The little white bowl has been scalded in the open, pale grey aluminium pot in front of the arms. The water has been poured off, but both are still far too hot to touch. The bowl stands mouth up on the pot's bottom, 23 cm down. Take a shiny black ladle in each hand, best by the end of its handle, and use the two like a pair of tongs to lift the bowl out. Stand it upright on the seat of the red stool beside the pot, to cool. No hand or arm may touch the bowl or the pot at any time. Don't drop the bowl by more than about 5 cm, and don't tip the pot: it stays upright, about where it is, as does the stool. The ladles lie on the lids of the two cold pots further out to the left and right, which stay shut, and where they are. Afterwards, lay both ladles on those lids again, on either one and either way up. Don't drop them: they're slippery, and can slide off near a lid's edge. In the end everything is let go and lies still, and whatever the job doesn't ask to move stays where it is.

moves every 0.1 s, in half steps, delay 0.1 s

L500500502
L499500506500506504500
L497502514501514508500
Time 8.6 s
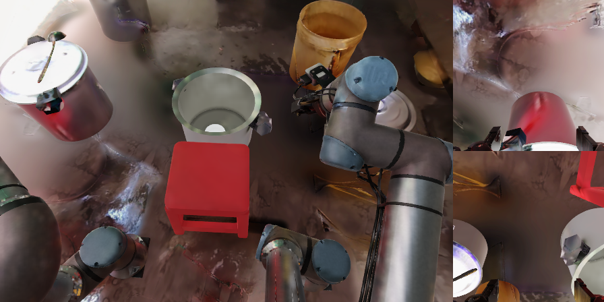C560 R565646369503588548400501505088 L322649354505589546400504504087

L494502525503524514500
L491502535504534522500
L490502547504544528500
L489504557505552534500
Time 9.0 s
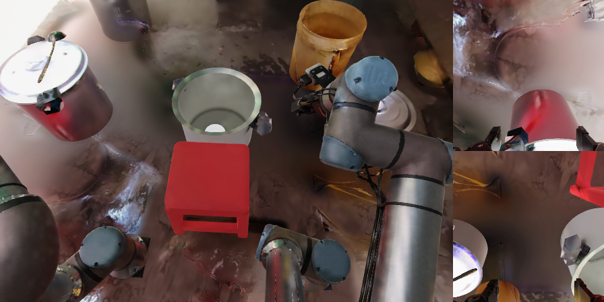C560 R565646369503588548400501505088 L321649357504588546401497514087

L490504567505562540500
L488506577506570544500
L491506585506576548500
L492506593507582554500
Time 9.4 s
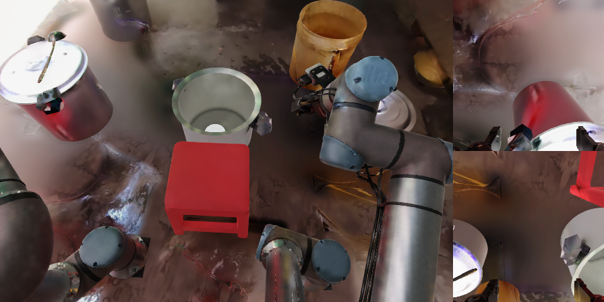C560 R565646369503588548400501505088 L320650365502588548410481539087

L494504599507586558500
L497504605507590560500
L499504608507594562500
L503506612507596564500
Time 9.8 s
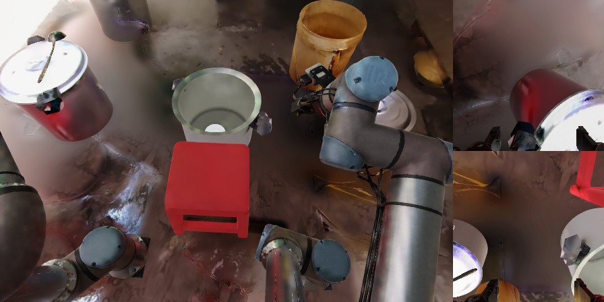C560 R565646369503588548400501505088 L319650377499587550436461566087

L508504614508596566500
L512504615506596568500
L516504615506594568500
L518504615506594568500
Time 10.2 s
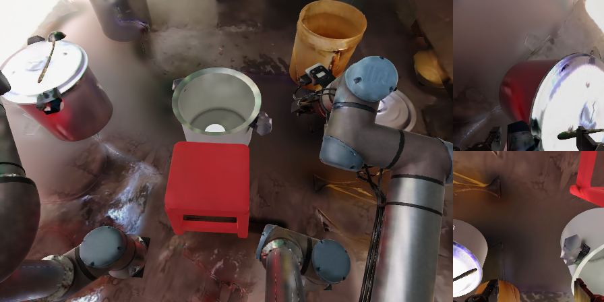C560 R565646369503588548400501505088 L321651393496584554485446583087

L522502613506590568500
L525502610506588566500
L527502604505584564500
L528502600505578562500
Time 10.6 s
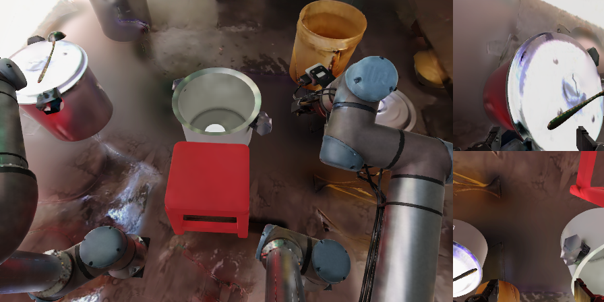C560 R565646369503588548400501505088 L323652404494582557526446580087

L530500592505572558500
L529500586505566554500
L528500576504558548500
L526500566504552544500
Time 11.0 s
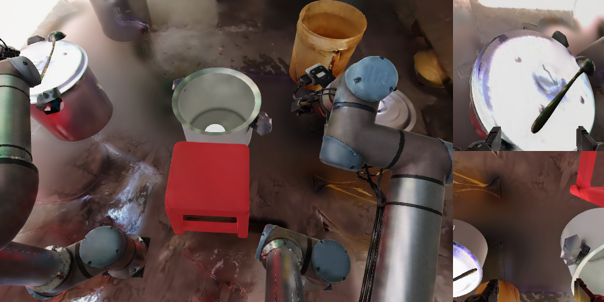C560 R565646369503588548400501505088 L327652415493579561560455566087

L523500556503542536500
L518500545503534530500
L513500533502524522500
L508498521501516514500
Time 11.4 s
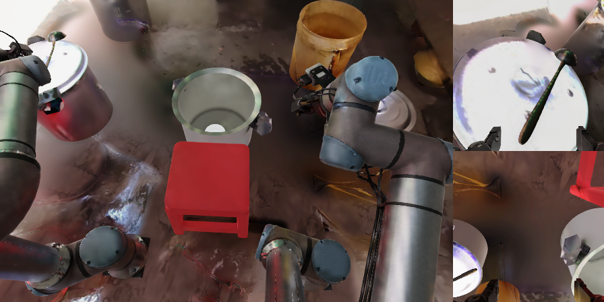C560 R565646369503588548400501505088 L329652421492577563577465553087

L505498514501510508500
L503498508500504504500
L500498504
hold
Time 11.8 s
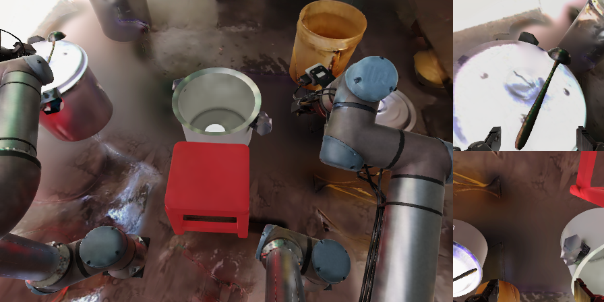C560 R565646369503588548400501505088 L330652422492577563579467551087

hold
R502500502
R507502507500496496500
R518506519499490490500
R529510532498484482500
R542514543496476474500
R553520556495470466500
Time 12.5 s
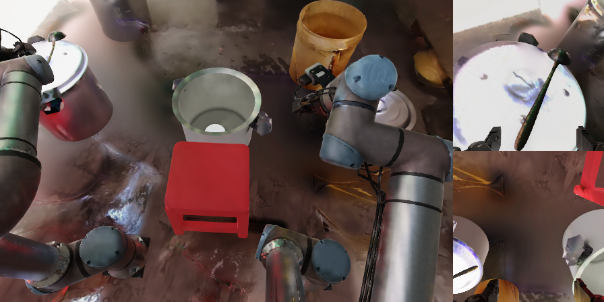C560 R567646371505588548400506500088 L330652423491577563579467551087

R564526567493462460500
R573528576490456455500
R581534583488450451500
R588538589483446445500
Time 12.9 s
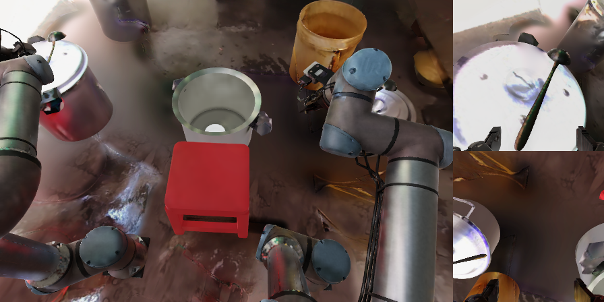C560 R575649379512588546404522484088 L330652423491577563579467551087

R592544595481444443500
R597548598479440440500
R599554600475438438500
R601558598473438436500
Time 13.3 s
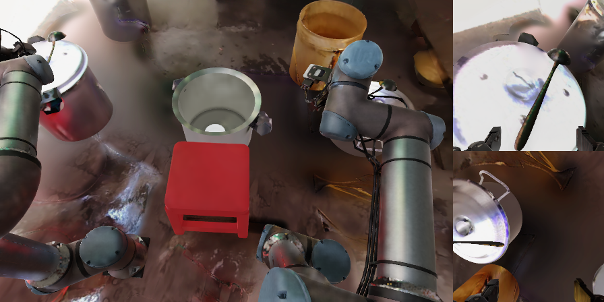C560 R586655391523587543418541460088 L330652423491577563579467551087

R600562596469436436500
R598564592467438437500
R596566588465438439500
R591566583463440441500
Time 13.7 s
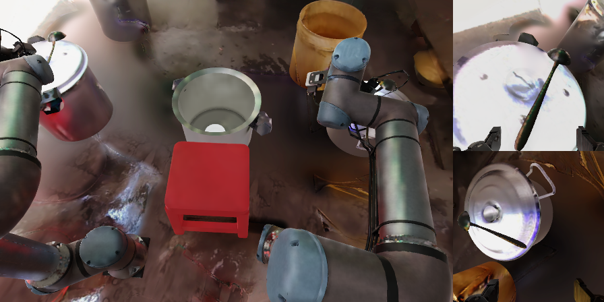C560 R598662402535585540445553435088 L330652423491577563579467551087

R587568577461442443500
R582566571461446447500
R576564564462450451500
R569560556462454455500
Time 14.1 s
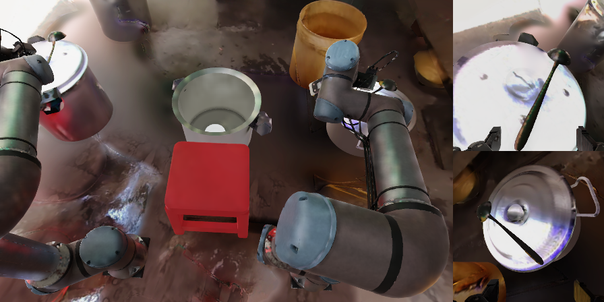C560 R609671411545582536475551417088 L330652423491577563579467551087

R560556549464460459500
R552550542469464464500
R543544535473470470500
R534534527478476476500
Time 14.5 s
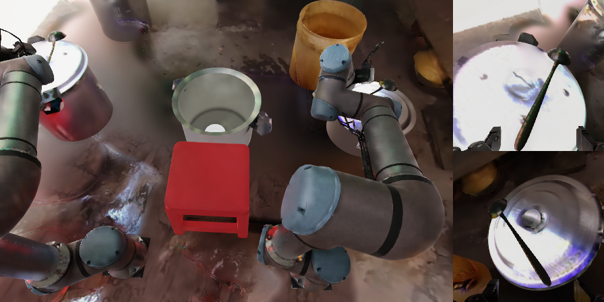C560 R616677417553578533497540409088 L330652423491577563579467551087

R524524518485484483500
R515516511489490489500
R509508507494494495500
R504504504
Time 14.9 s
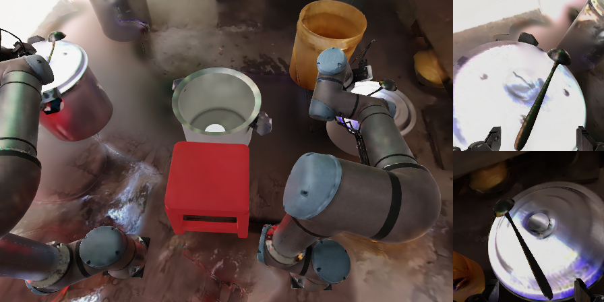C560 R618680419556577531506534406088 L330652423491577563579467551087

R502502504
hold
hold
hold
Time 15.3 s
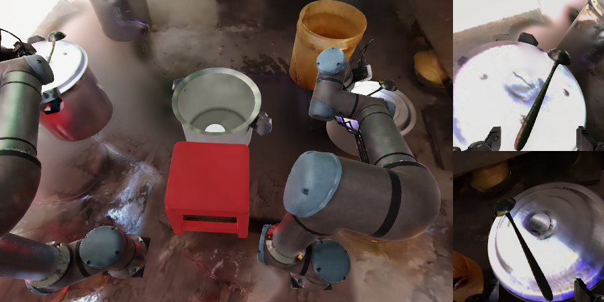C560 R619680419556577531507533406088 L330652423491577563579467551087

hold
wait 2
R504510500494492495460 L500510502501510506460
R506522501485482491460 L499518506499520514460
R506524501483482491460 L499518506499520514460
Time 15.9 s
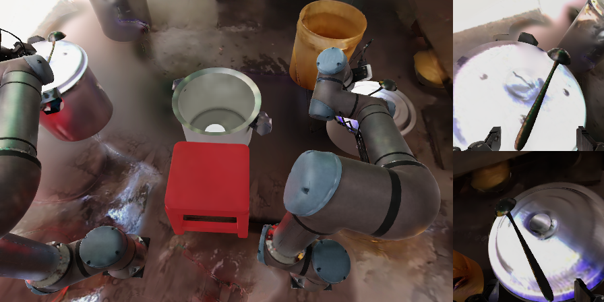C560 R619680420556576531509532406088 L330652423492577564581468550087

R508534503479476490490 L497526508500526518490
R510538503475472488460 L497530508498530520460
R508532503479476490472 L497524506499526516474
R508534503477474488485 L497526506498528518487
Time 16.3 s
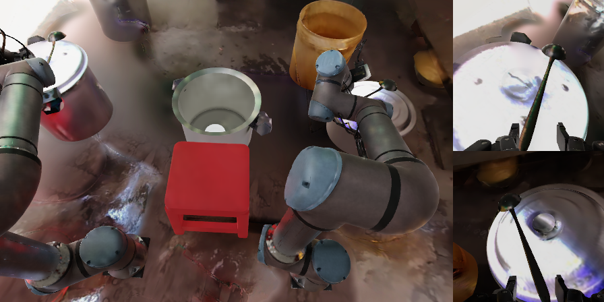C560 R620684420557577530520523405048 L329655424493577564588474540047

R508534503477474488487 L497526506498528520487
R508532503479476490495 L497526506498526518500
R508534503479476490500 L497526506500526518500
R508532503479476490500 L497526508500524518500
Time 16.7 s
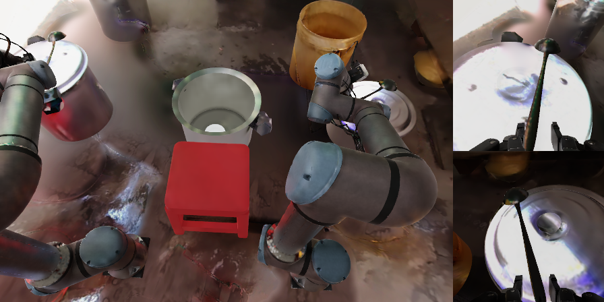C560 R621688421557577530530514406034 L329658424494577564594482530034

R508532501479476490500 L497524508499524516500
R506528501481480492500 L499520506499520514500
R506526501483482491500 L499520506499518512500
R506524501485484493500 L498518504499516512500
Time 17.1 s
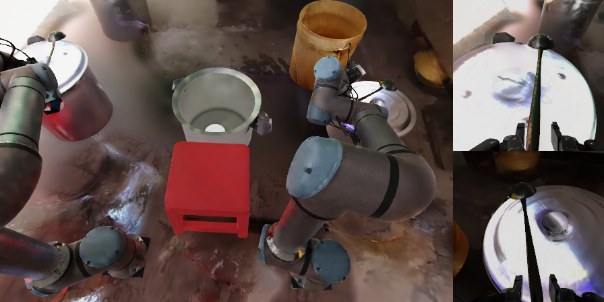C560 R622691421558577529540504408034 L329661425495576564597489521034

R506524501487484493500 L498518504499514510500
R506522501487486493500 L496518504499514510500
R504520500488486495500 L496516504499512508500
R504516500490490495500 L498514502499510508500
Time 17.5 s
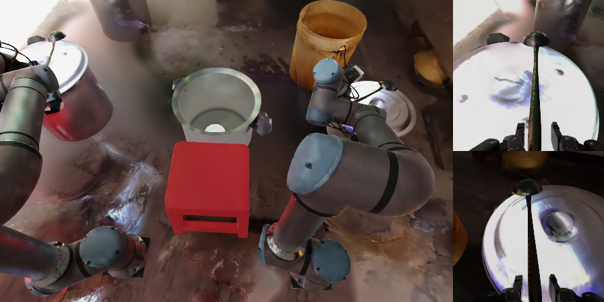C560 R623693422558576528545499411034 L329663426496576564598492516034

R502516500494492497500 L498512502501506506500
R502516500496494498500 L498512502
R502514500 L498512502
R502514498 L498512502
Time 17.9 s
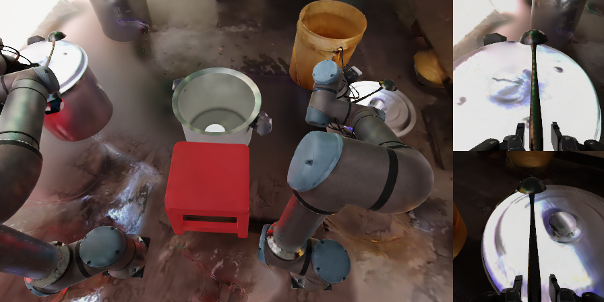C560 R623695422558576528548496412034 L329664426496576564599494513034

R502514500 L498510502
R500514498 L498510502
R500512500 L500510502
R500512500 L500510502
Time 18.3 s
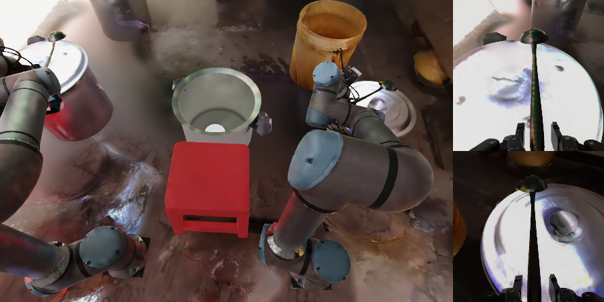C560 R623696422558576529548496413034 L329665426496576565599495513034

R500512500498500500500 L500510502
R500510498 L500508502
R500510498 L500506502
R500510498 L500506502
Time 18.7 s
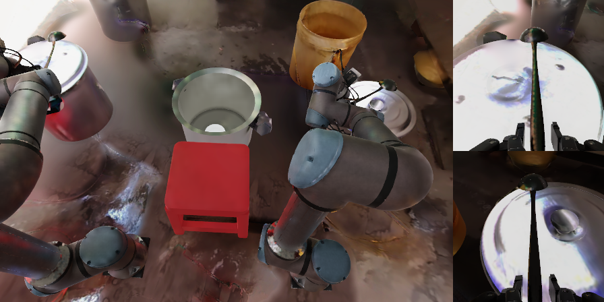C560 R623697422558576528548496413034 L329666426495576565599495513034

R500510498 L500508502
R500510498 L500508502
R500510498 L500508500
R500510498 L500506500
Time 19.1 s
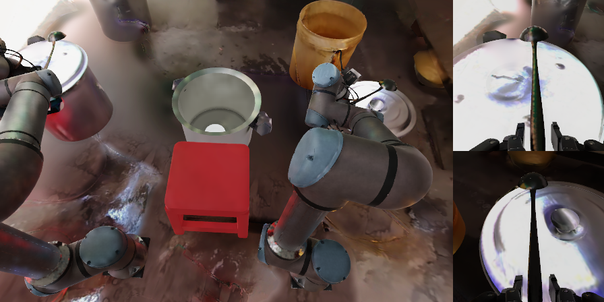C560 R623698422558576528548495413034 L329667426495576565599495513034

R500508498 L500504500
R500508498
R500506498
R500504498
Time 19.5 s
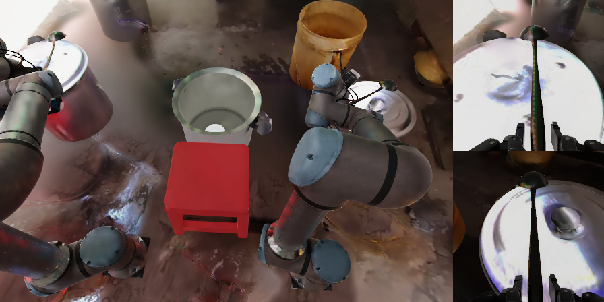C560 R623699422558576528548495413034 L329667426495576565599495513034

hold
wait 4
R500504500 L500502500
R500508500 L500504500
R500508500500500500466 L500504500498502500466
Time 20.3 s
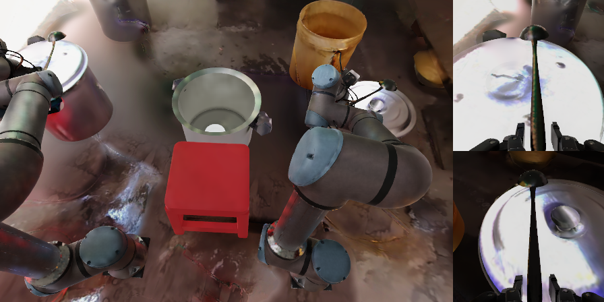C560 R623699422558577528548495413034 L329667426495576565599495513034

R500506500500500500466 L500504500498502500466
R500502500500500500466 L500502500500502500466
hold
R500500502500500500478 L500498500500500500479
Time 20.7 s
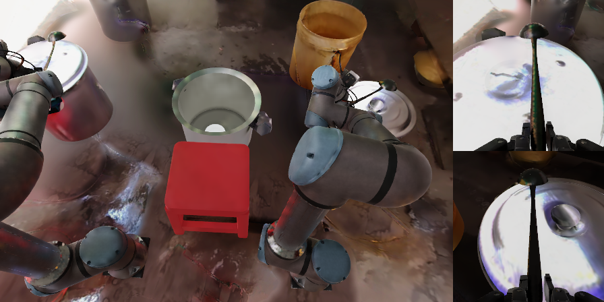C560 R623700422558577528548495413019 L329668426496577564599495512019

R500500502500500500481 L498498500500500500481
R500500502500500500481 L498498500500500500481
R500500502500500500481 L498498500500500500481
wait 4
R500490500 L500490500
R500482498 L500478500
R500472498 L500466500508500501490
R500462498 L500456500516500503490
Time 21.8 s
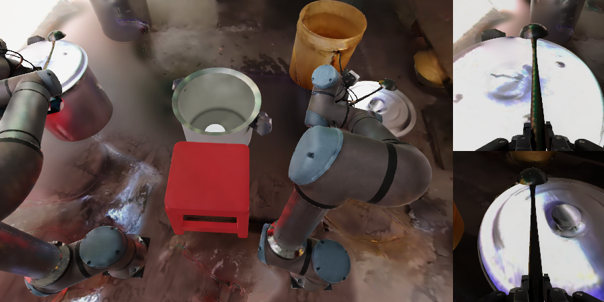C560 R624699422558577527548495413019 L328667426496577564599495512019

R500458500 L500452500520500504490
R500454500 L500452500524498504490
R500452500 L500454500526496504490
R500450500 L502454500526496504490
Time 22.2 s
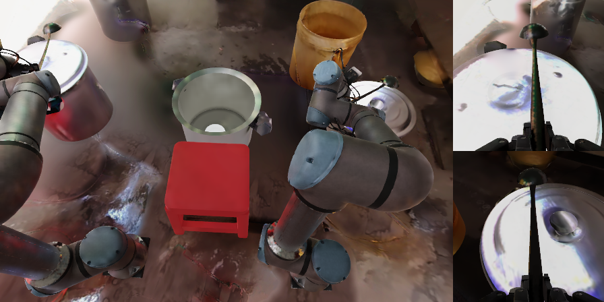C560 R624694422558577527548495413019 L328661427495571570599495512019

R500460498 L502464500522496504490
R500458498 L502466498518490504490
R500456498 L500470498514484503490
R500454500 L500470498514478503490
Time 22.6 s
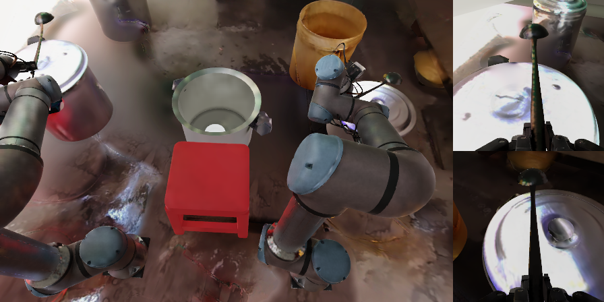C560 R624690422558577527548495413019 L328657426491564576599496515019

R500460500 L500476500510482503490
R500458500 L500476500510480503490
R500456500 L500476500510478503490
R500454498 L500474500510474503490
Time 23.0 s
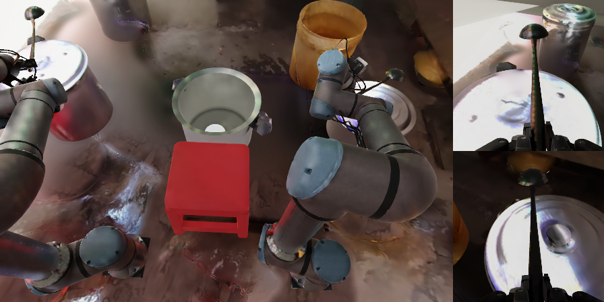C560 R624684422558577527548495413019 L328653427483560578597496524019

R500460498 L502478498508478503490
R500472498 L502484498506484501490
R500482498 L502490498504490502490
R500490500 L502494498
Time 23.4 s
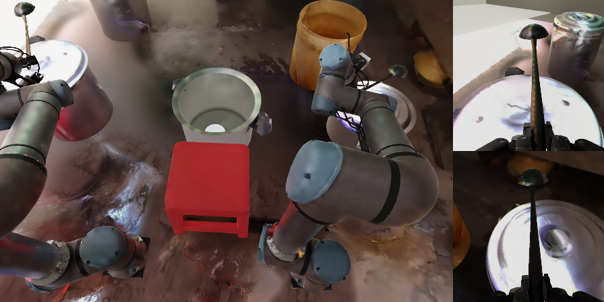C560 R624681422558577527548495413019 L328651427477558578595496531019

R500492500
R500494500
R500496500
hold
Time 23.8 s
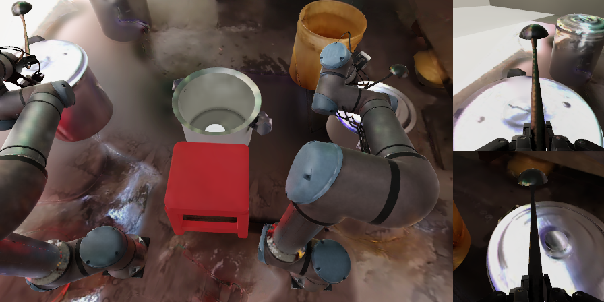C560 R624680422558577528548495413019 L328651426476557578595496532019

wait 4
L504500504500502498490
L515498515499502492490
L535494529499502484490
L558488549496502474490
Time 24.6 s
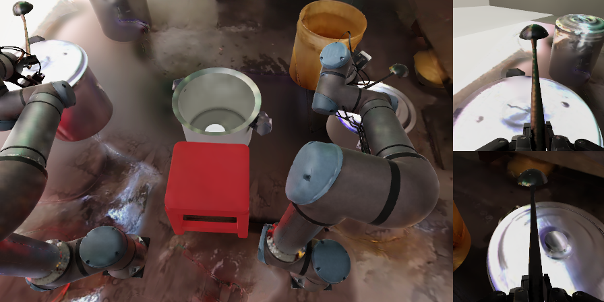C560 R624680422558577528548495413019 L330651428478558578595494531019

L588484567493502464490
L615478583490502455490
L644474592487502445490
L673468596483500435490
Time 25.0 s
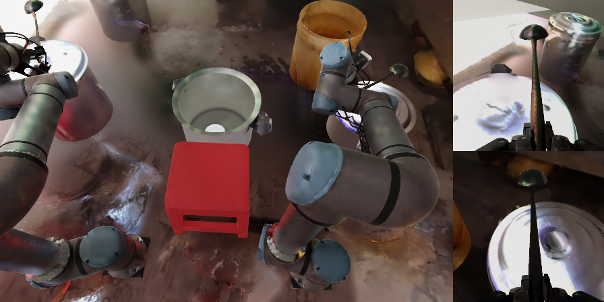C560 R624680422558577528548495413019 L342648437489563577593478531019

L699460596476500430490
L724454590470496424490
L748446580463494421490
L695458556469494438490
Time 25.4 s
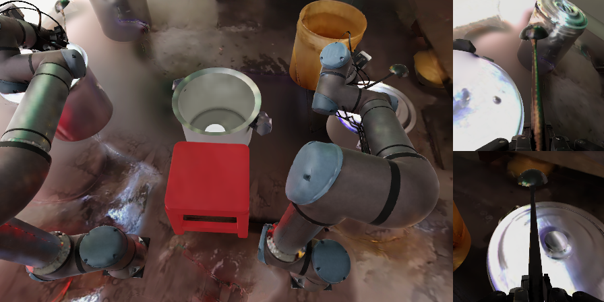C560 R624680422558577528548495413019 L368643448510572569582455535019

L708452541463492439490
L721448526457490437490
L750438511446488434490
L701448505455490448490
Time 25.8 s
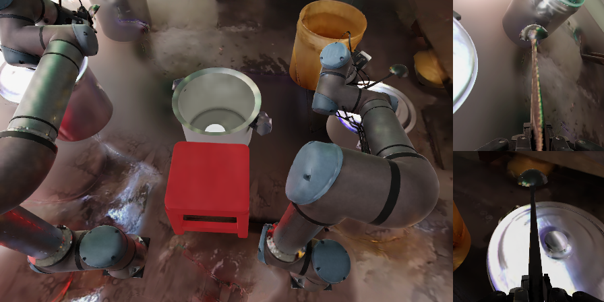C560 R624680422558577528548495413019 L390638452525577559569443545019

L714442488449488448490
L722436471442484449490
L743428452433480447490
L693442456444484461490
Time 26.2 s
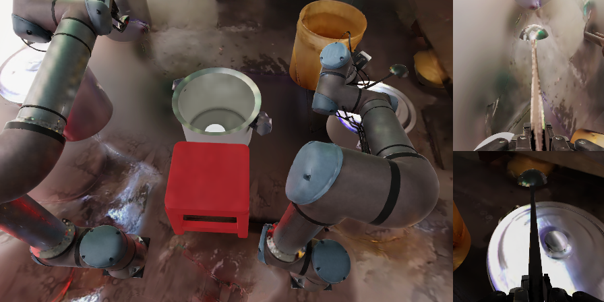C560 R624680422558577528548495413019 L417631450540581543553441561019

L698436439439482463490
L696434425435482467490
L705426409429480468490
L706422392423478470490
